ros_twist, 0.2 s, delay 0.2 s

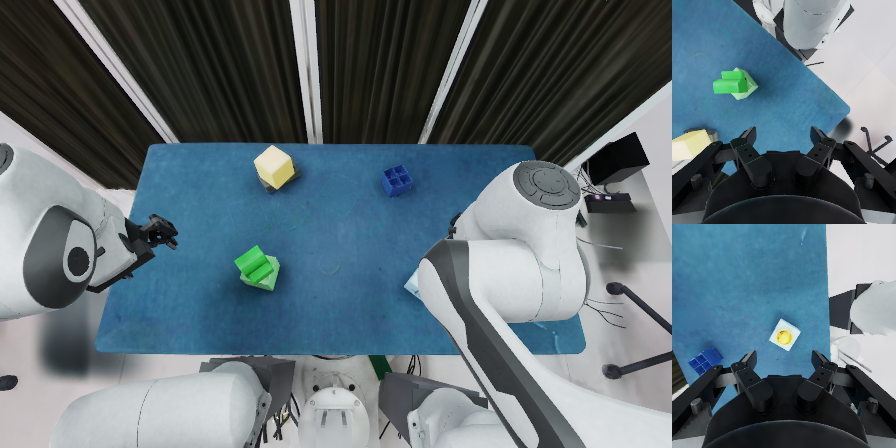R 308 -185 212, 0 0 -100, -100 3 0, 85. L 240 389 246, 0 0 -100, -70 71 0, 85. Camera 114 21 851, 37 4 -93, 12 -99 0

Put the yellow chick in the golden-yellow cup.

finished: true
